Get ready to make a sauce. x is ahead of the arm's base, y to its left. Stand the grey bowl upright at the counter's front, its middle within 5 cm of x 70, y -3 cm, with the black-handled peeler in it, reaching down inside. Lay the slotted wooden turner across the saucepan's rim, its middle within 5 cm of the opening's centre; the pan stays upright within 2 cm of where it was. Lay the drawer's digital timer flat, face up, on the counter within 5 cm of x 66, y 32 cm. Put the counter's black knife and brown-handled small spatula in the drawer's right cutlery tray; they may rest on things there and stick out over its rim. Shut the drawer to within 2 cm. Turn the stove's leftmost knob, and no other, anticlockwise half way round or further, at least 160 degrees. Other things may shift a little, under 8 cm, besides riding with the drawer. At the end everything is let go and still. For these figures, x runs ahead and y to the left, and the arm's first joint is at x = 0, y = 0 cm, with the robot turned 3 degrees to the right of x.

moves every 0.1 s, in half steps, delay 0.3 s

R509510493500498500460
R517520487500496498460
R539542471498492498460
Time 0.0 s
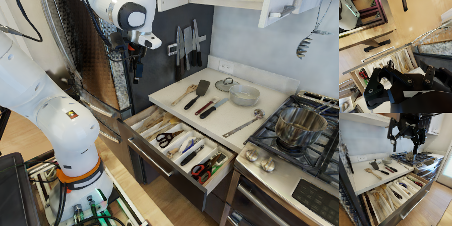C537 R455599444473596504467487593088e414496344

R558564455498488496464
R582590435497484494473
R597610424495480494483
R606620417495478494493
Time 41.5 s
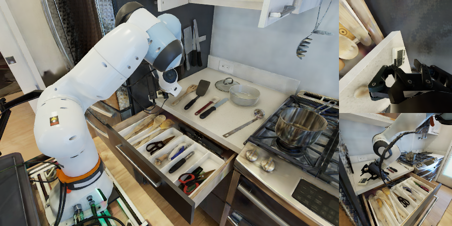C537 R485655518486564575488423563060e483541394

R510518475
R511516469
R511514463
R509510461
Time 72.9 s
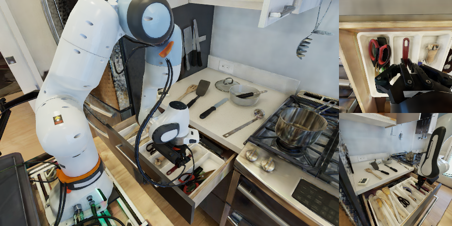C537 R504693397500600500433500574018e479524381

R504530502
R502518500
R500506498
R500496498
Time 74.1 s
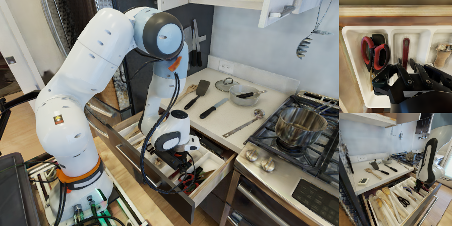C537 R506703398500600500432500573035e485534385

R498492498
R498492498
R498492498
R496494498
R498494498
hold
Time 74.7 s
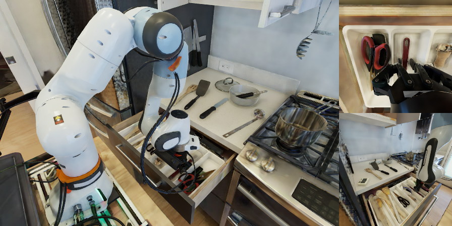C537 R506703398500600500432500573035e485534385

hold
hold
hold
hold
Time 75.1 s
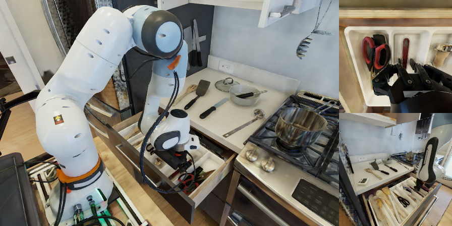C537 R506701398500600500432500573035e484533384

R498482498
R498460498
R496420498
R496386498
R498352502
R501328506
R503314514
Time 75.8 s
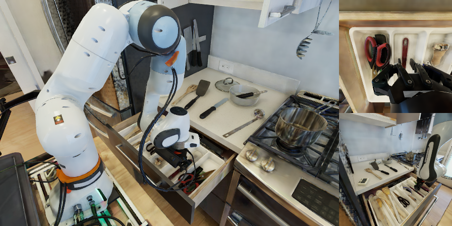C537 R506697398501600500432500573035e481528383

R504310520
R519324540500502500513
R531342559500502500513
R552386591498502504511
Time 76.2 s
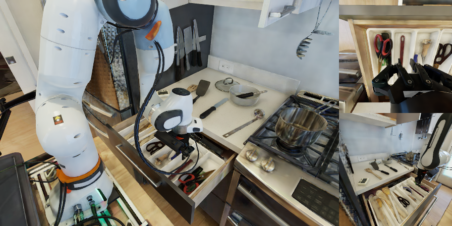C537 R508675400500600500431500573035e467511374

R570424620496504506500
R586468644495504508500
R595502657493502509500
R602526663491502511500
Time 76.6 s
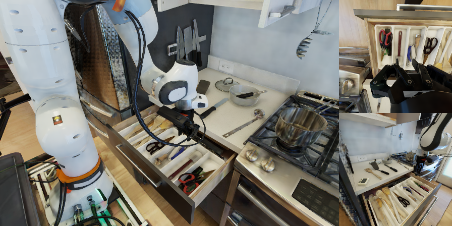C537 R513652407500600499430501571048e450501365

R608540664491502511500
R612546666491502509500
R614546666491502509500
R612544664491502509500
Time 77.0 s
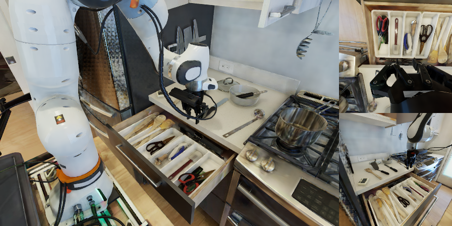C537 R525645427498600497429500571048e456505371

R610542664491502509500
R600542647491502507500
R589544632492502505500
R568544600494502503500
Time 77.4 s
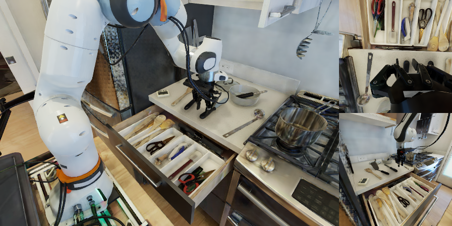C537 R539647448494600494429499570048e469517383

R550542575494504503500
R532538547494504501500
R522532530496504502500
R512528521
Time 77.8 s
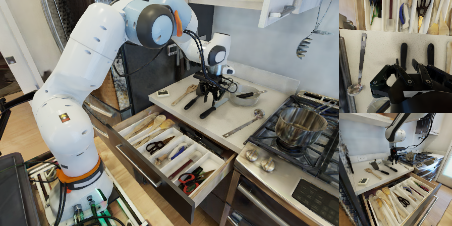C537 R550648464491599492428499569048e477531392

R507526515
R503526512
R501526512
R499526510
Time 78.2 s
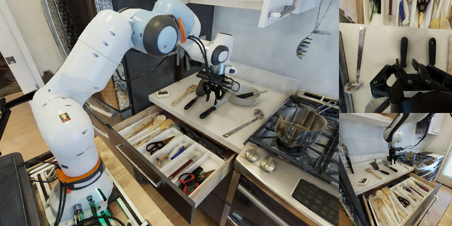C537 R553649467490599491428499569048e480537395

R499520510
R499510506
hold
R500494500
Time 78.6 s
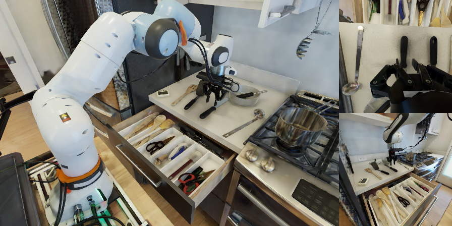C537 R553651468490599490428499570048e481539396

R500492498
R498494496
R496496496
R496498496
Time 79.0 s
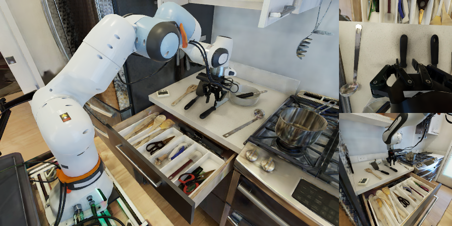C537 R553653469490599490429500570048e481541397

R496498496
R496498496
R496498496
R496498496
R496498496
R496498496
R496498496
R498496498
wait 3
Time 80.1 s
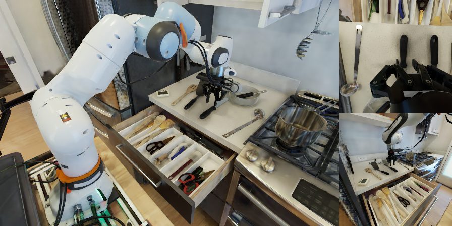C537 R553652468490599490429500570048e481541397

hold
hold
hold
R504518504
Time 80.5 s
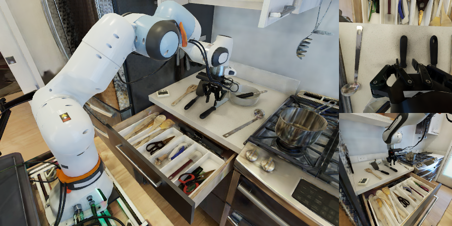C537 R553652468490599490429500570048e481540396

R507534509
R509552511
R513568513
R515566515
R517558515
R519544518
R521534518
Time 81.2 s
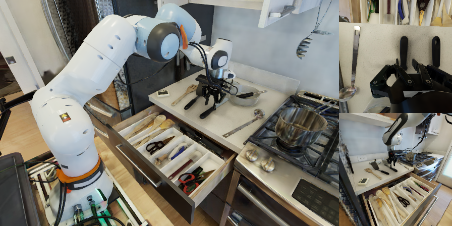C537 R552657468489599489429499570048e482542397

R521524518
R519520516
R519516516
R519516516
